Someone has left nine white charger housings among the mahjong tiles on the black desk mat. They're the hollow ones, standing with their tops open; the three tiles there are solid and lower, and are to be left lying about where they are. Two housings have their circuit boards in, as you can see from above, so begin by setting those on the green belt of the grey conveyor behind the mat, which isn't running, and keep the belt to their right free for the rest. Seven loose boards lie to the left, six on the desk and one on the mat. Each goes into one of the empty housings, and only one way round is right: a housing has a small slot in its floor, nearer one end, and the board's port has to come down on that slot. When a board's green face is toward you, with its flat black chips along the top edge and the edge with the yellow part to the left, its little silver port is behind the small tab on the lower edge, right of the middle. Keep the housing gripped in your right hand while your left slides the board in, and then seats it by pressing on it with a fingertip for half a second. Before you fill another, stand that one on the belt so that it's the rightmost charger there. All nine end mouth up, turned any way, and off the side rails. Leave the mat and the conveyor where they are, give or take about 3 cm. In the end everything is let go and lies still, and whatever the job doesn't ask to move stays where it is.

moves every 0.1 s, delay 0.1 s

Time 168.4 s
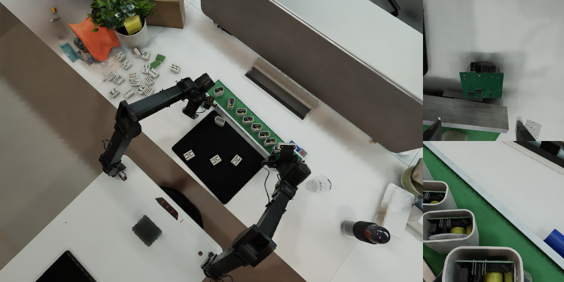C576 R576750304500559581600500500046 L494753366517595525415501553053

R504500501 L500503501
R505500501 L499503500
R504500501 L499503500
R504500502 L499503500
R503500502 L499503500
R504500501 L499503500
R504500501 L500503500
R504500502 L500502500
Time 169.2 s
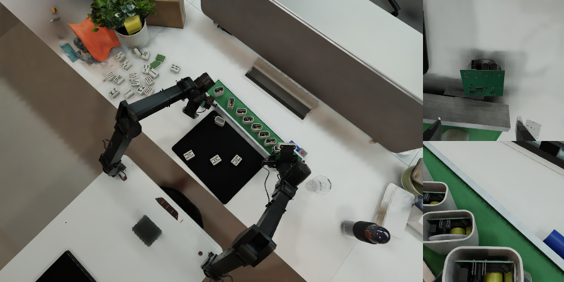C576 R576750304500559581600500500046 L494753366517595525415502553053

R504500502
R504500501
R504500501
R503500502
R503500502
R504500501
R504500501
R504500501 L502507502
R504501501 L503513504501500499500
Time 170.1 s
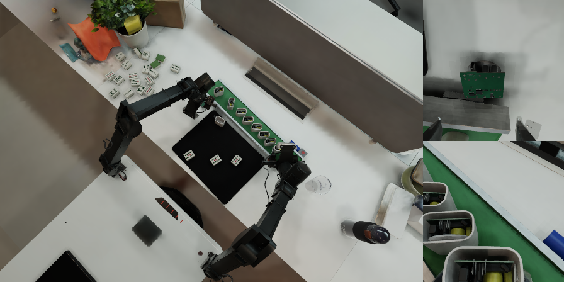C576 R576750304501559581600499500046 L494754366517595524415502553053

R503508501 L504518505
R502515501501500499490 L504519505
R502514499 L503519505
R501509498499501500490 L502519505
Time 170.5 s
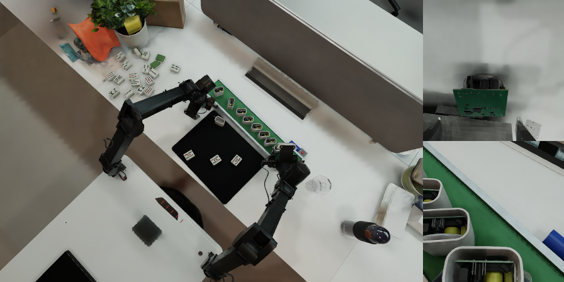C576 R577754304501559581600499499046 L495761367518595525415502553053

R501502500499501500526 L501512502500500500473
R501501500499501500526 L499505500500500501473
R501501499499501500517 L500501499500500500485
R501502499 L499500499500500500490
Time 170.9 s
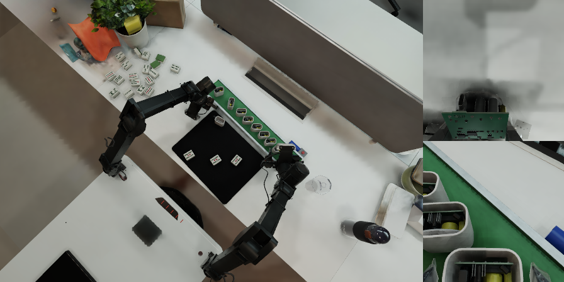C576 R577754304502558581600498499070 L495764368517595525415502553037

R499489495499500501500 L499488498499499500490
R497477492499499501500 L498476496498498500490
R494461491498501501500 L498467495495484491490
R492453491498504501500 L497464494491470482490
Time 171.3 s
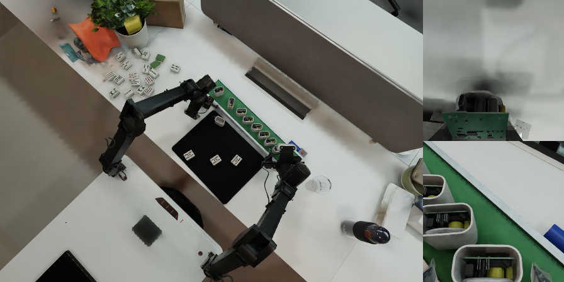C576 R576747302501559580600499499071 L494758367517596523412505547037

R472469503494509502500 L495469493486458476490
R452488516491512503500 L493477493483453474490
R438505529492514503494 L493483492480451474490
R441512532494517502494 L494482492479451474490
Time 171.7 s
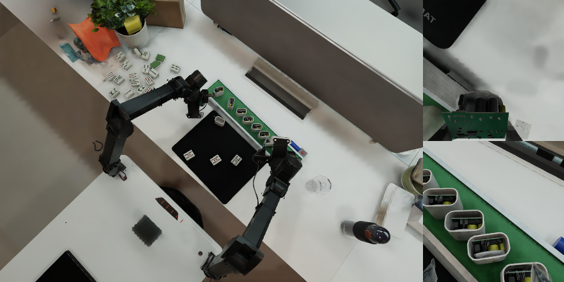C576 R560738308509565575599499489068 L490750364532593519407534490037

R445514532498519501494 L495479492476452474490
R445514532500520500500 L496479492475453474490
R443518532502520500500 L495480491472454474490
R442517533504520500500 L495480491471455475490
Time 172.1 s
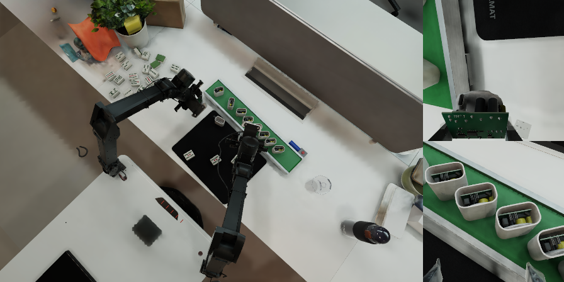C576 R535744322524567570595498469063 L485745360548586516444544430037

R445513534508519499500 L495479491468456475490
R447512532509519499500 L495478491467457475490
R461509524509516499500 L494478491465459476490
R474506516508513499500 L494478491463460476490
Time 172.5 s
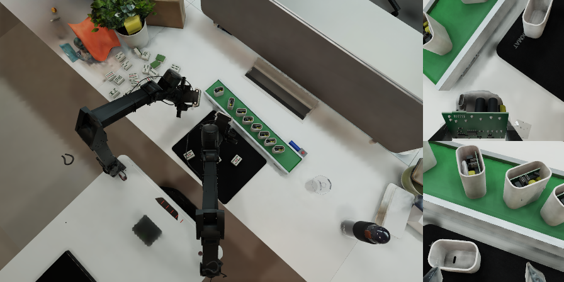C576 R511750335537560571588500453063 L481739356562577514503515401037

R491503508504508499500 L494478491461462477490
R501501501501504499500 L494478490460464477490
R504500498 L494477490458466478490
R504500498 L493477490457467478490
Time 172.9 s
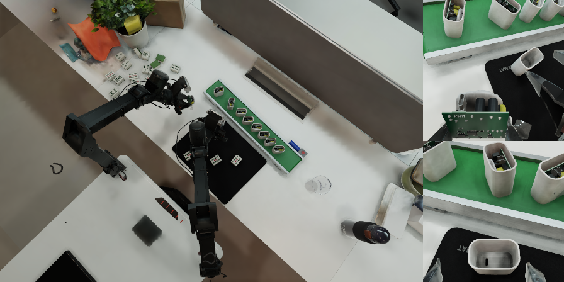C576 R508751337540558571586502449063 L477733352574566511546461420037

R504500498 L492477490455470479490
R504500498 L492477490454472480490
R503500498 L492477489453474481490
R502500499 L492478489452476481490
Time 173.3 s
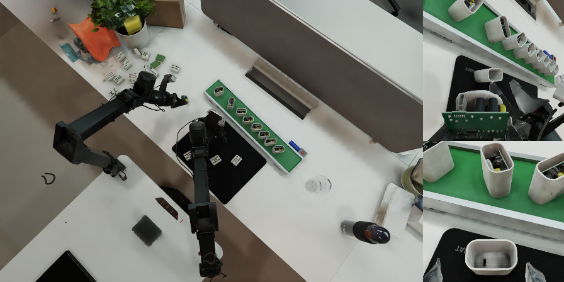C576 R508751337542558570586501448063 L473727348584553508553418478037

L491478489451479482490
L491478489451481483490
L491477488450484485490
L491477488450486486490
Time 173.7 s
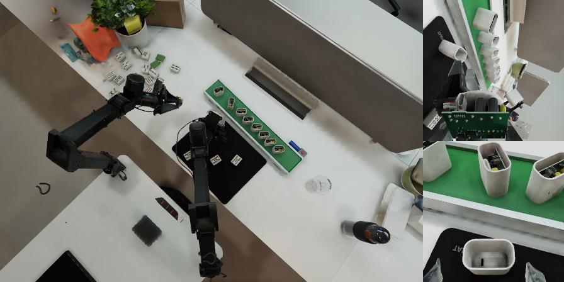C576 R509751336542558570586501448063 L469720344592539503534417545037

L490479489449488487490
L489480488449490488490
L489480488449492490490
L489479487450494492490
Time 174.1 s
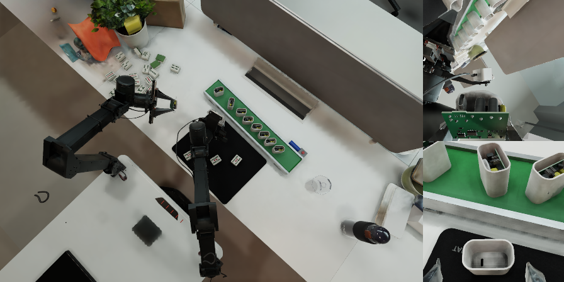C576 R509751336542558570585501448063 L464713340596526497514460591037

L492483489459497494490
L494487491468499495490
L497494496482499498490
L498497499493499499490
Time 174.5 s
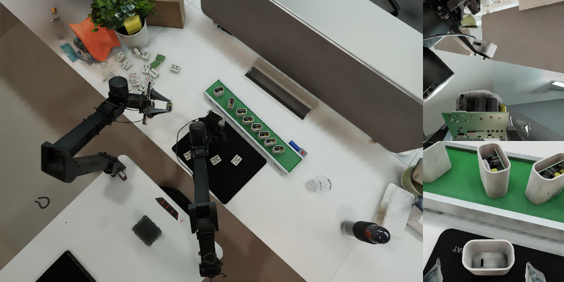C576 R509751336542558570585501448063 L462709338598519492508501600037

hold
hold
hold
hold
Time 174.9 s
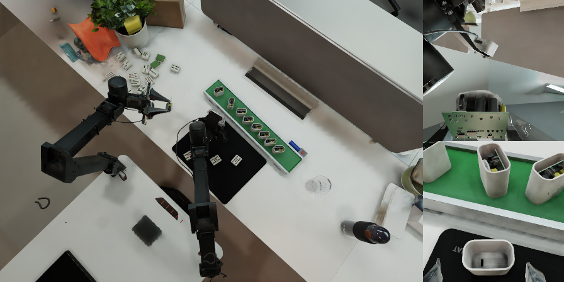C576 R509751336542558570585501448063 L462709338598518492507503600037

hold
hold
hold
hold
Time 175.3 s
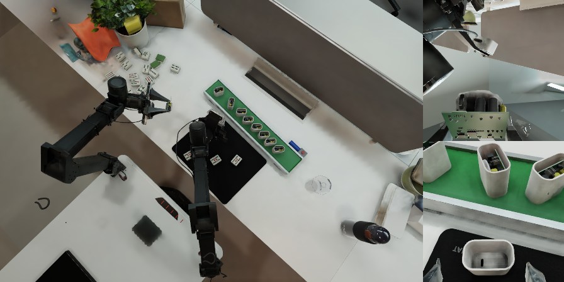C576 R509751336542558570585501448063 L462708338598518492507502600037

R501507504
R502513508501498501500
R504519509
R504519510
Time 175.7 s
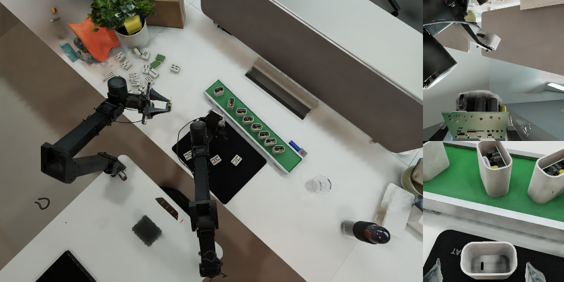C576 R510755338542558570585502448063 L462708338598518492508502600037

R503519510
R502517510
R501509506500499500472
R501503501500500500472
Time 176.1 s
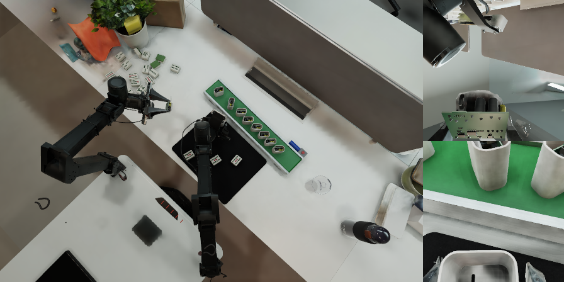C576 R512762341542558570585502447050 L462708338598518492508502600037

R500500500500500500485
R500500500500500499490
R499489498499498500490
R497478497498496500490
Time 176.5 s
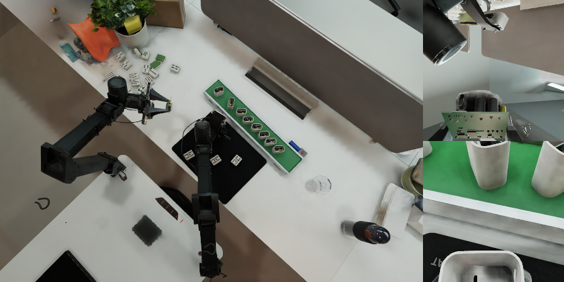C576 R512762340542559569585501447046 L462708338598518492508502600037

R495470490497486503490
R494466484497478506490
R495471482498474506490
R494477483500473505490
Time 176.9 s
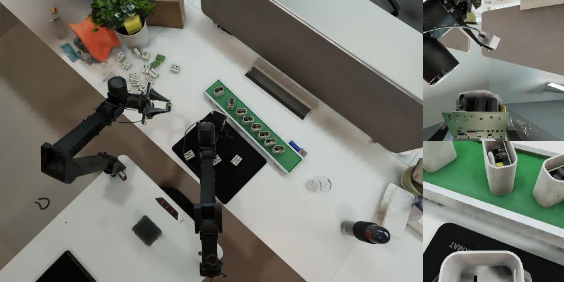C576 R512751335524563574594505466046 L462708338598518492508502600037

R491481482502471505490
R489479482504471505490
R489477482506471504490
R489478481507471504490
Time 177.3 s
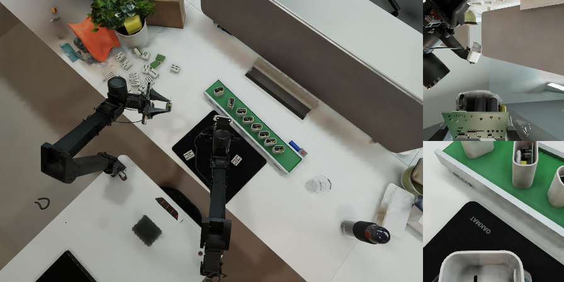C576 R510744327494563578599513498046 L462708338598518492508502600037

R490479480509472503490 L510498494501503500490
R489479479510472503490 L519496489501505500490
R489478479512472503490 L536493477501511499490
R489478478514472504490 L548490469500515498490
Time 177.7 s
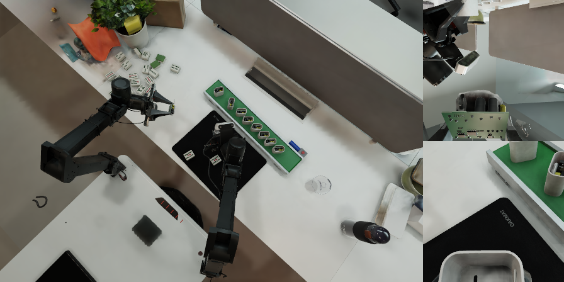C576 R509738319466554577594516530046 L468707332597517484516502599037

R489478477516472504490 L556488462500519498490
R489477476517472504490 L558487460500519497490
R489476475519473504490 L557487457499521497490
R489476473521473504490 L557486454499523497490
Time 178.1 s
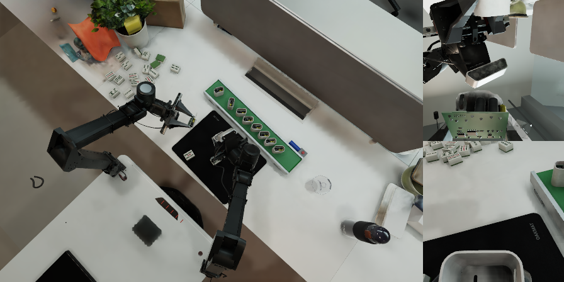C576 R508732311440537571579513559046 L491703315589514456544502590037

R490478475520476504490 L554492459499519497490
R490480477519479504490 L551500464499514498490
R493489486511487503490 L538511477500506499490
R495496493504494502490 L527517486
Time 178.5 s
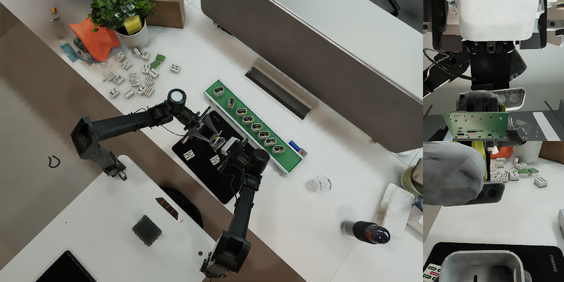C576 R507725304425521563564502577046 L509704300577511437563502578037

R496500496 L513511494
R496500497 L505505498500499500490
R496500497
R496499497
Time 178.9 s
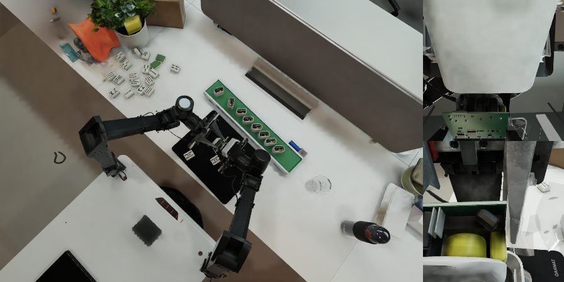C576 R507725304425521563564502577046 L512707299577511438563502578037

R496499497
R496500497
R496500497
R497499497
R496500497
R496500497
R497500497
R496500497
R496500497
R496500497
R496500497
R496500497 L501503501
R497499497 L502507501
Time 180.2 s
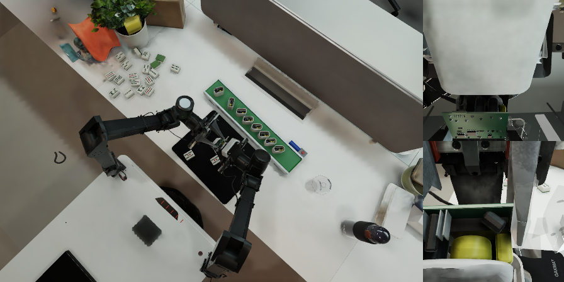C576 R507725304424520562564502577046 L512707299578511438562502578037

R498499498 L502505501
L500502500
hold
hold
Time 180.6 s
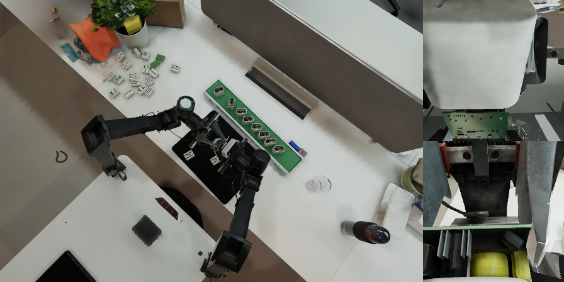C576 R507725303424520561563502578046 L513708299578511438562502578037

L499506501
L499510501
L498513502
L496513503
L494512504
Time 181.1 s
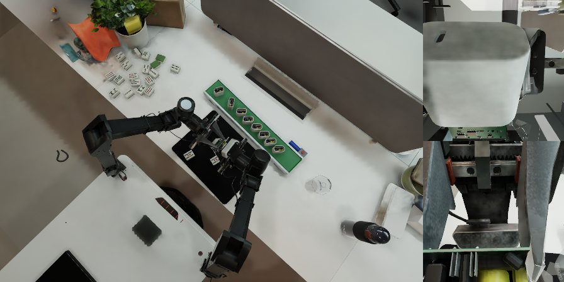C576 R506725303423519561563502578046 L513712300578511439562502579037

L494512504
L496508502
L497504500
L498502499
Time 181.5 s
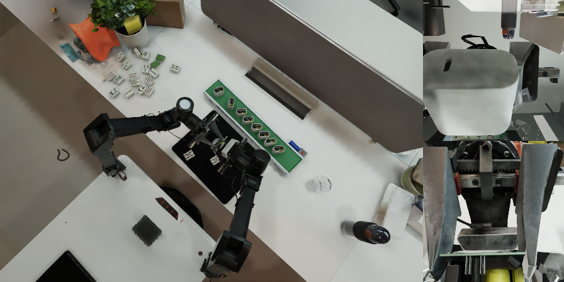C576 R506725303423519561563502578046 L512714301578511438562502579037

L498502499
L498501499
L498501500
L498501499
L498502499
L498501499
L498501500
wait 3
L498501499500501500514
L499501499500501500514
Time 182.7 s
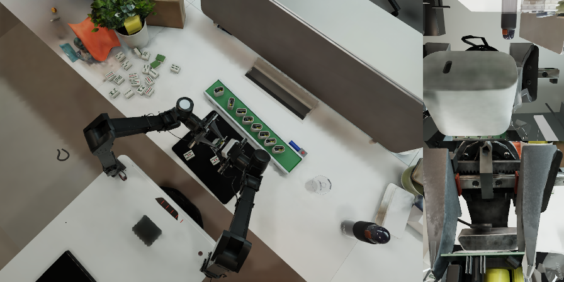C576 R506725303423519561563502578046 L511715301578511438562502578040

L499501499500500500510
hold
R501501501499501498490 L501499500501499502500
R502503501497502496490 L503496500503499503500
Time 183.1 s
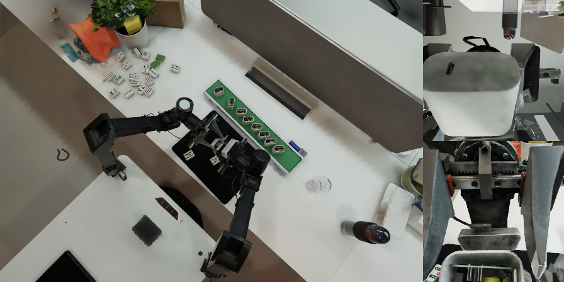C576 R506725303423520561562503578046 L511715301578512438562502578050

R503503501496502494490 L502495501504498505460
R503501500496501493490 L500495499504499505460
R502501499495501493490 L499497499504500506464
R502501499495501493490 L499498499505500507483
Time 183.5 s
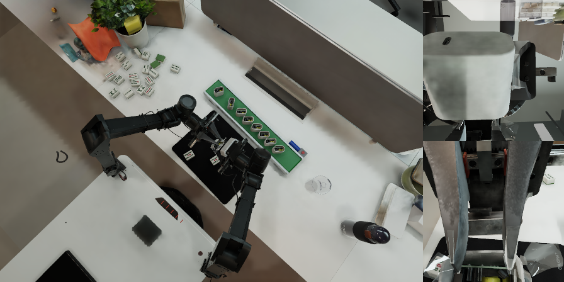C576 R507726303425528560563503577046 L512713301577519439561502579003

R502501499494500492490 L498499500506499508500
R502501499494500491490 L497500500506499508500
R502504498492500490490 L496502500506500509500
R502506497491501490490 L496502500507500509500
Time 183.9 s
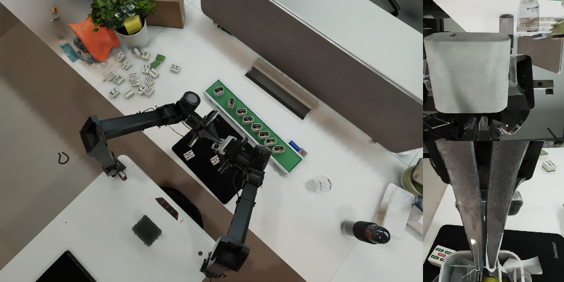C576 R508726303428540557563502578046 L512712302575531442561502579000

R503505497491501489490 L496504500507500510500
R503504497490501489490 L495507500507500512500
R503503496490500488490 L495509500508500513500
R504504495489500487490 L495510500509500514500
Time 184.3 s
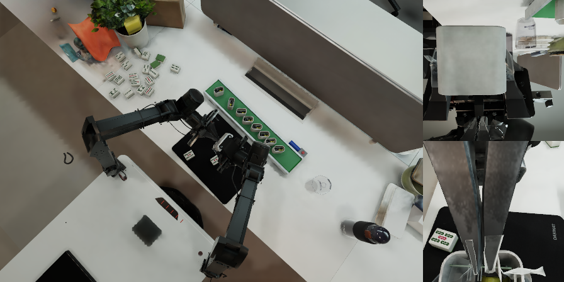C576 R508726302435556552564502577046 L511712302571545446561501580000

R504504495489500487490 L495510499509500514500
R504504495488501487490 L495511499508500514500
R504504495488501487490 L495511499508500513500
R504503495489501488490 L496511499508500513500
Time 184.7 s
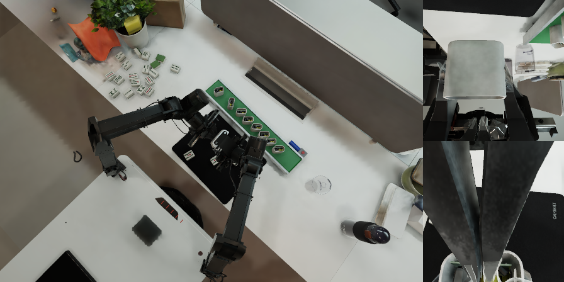C576 R510726301445572544564501577046 L510714302563561452561500580000

R502502496493500493490 L497506499504500508500
R501501499497500498490 L498503498500501504500
L498502498
L498501498
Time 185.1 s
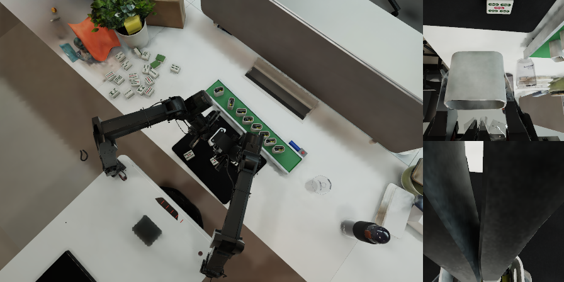C576 R510726301449576540564502577046 L511715302559566454561501579000

L498501498
L498501498
L498501498
L498501498
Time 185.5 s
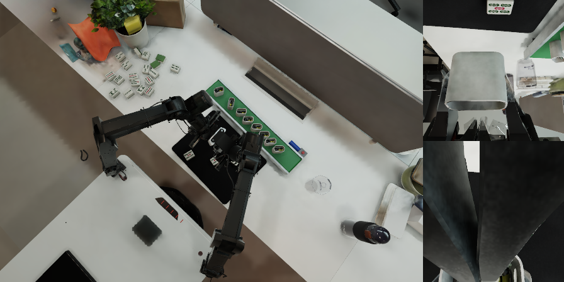C576 R510726301449576540564502577046 L510715302559566454561501579000

L498501498
hold
hold
hold
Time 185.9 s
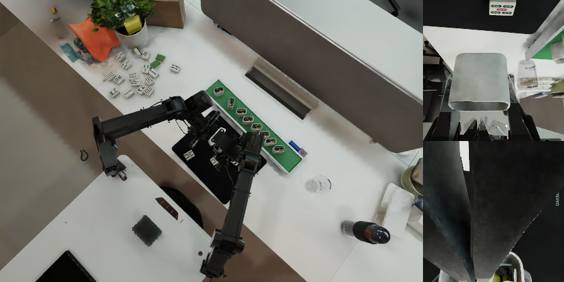C576 R510726301449577539564502577046 L510715302558566453561502579000

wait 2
L501504500
L502508499
L503511498501500501500
L504512498
R498492501503500500490 L502516499501500504500
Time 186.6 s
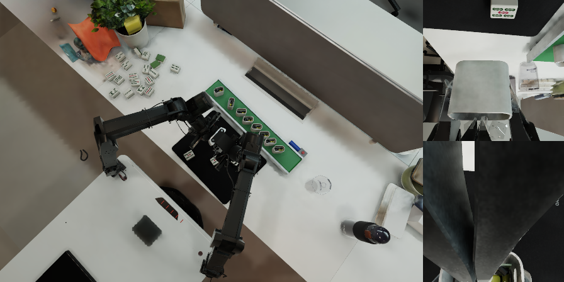C576 R510726301449577539564502577046 L511718301557567452562503578000

R496484503506499500490 L499521501500499506500
R496485503505499501490 L498516501500499505500
R495484503506498502490 L497513502501498505500
R494484504506498502490 L496513502501498505500
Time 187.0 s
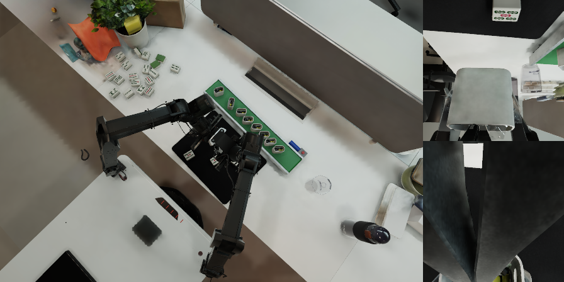C576 R510727300451578539564502577046 L511719300557566451563504578000

R494484504506498502490 L496513502502498505500
R494484504506498503490 L497513502501498505500
R494484504506498503490 L496513502501498506500
R493484504506498503490 L496513502501498506500
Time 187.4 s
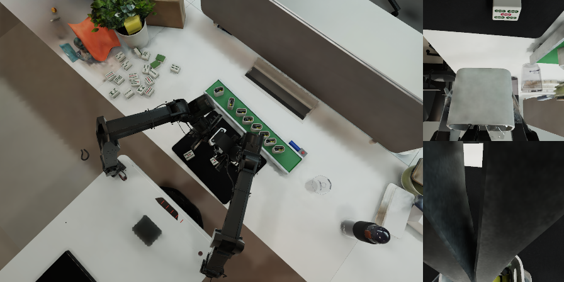C576 R511727300451578539564502577046 L511719300557566451563504578000

R493484505506498503490 L496513503502498506500
R495492503504499503490 L497505503502498503500
R497500501501499502490 L498497504503498500500
R497500501 L498498503
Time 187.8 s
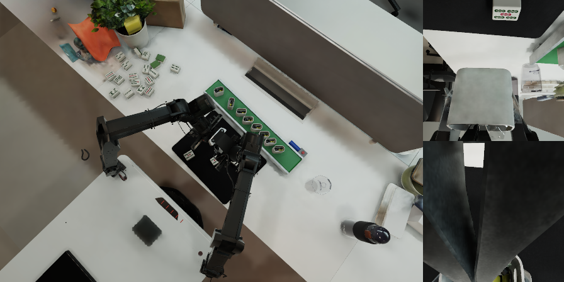C576 R511727300451578539564502577046 L511720300557567452562503578000

R497498501 L498499503
R497498501 L498499502
R497498501 L498500501
R497498501 L499500501
R497498501 L499499502
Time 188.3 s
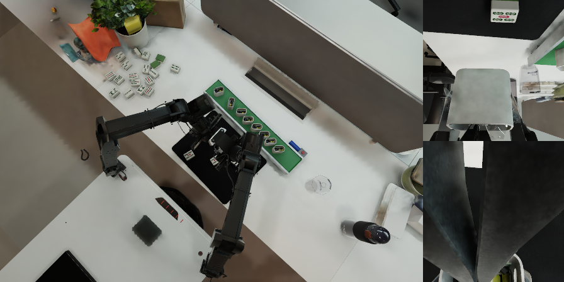C576 R511727300451578539564502577046 L511720301557567452562503578000

R497498501 L499499502
R497498501 L499499502
R497498501 L499499502
R498498501
R498499500
hold
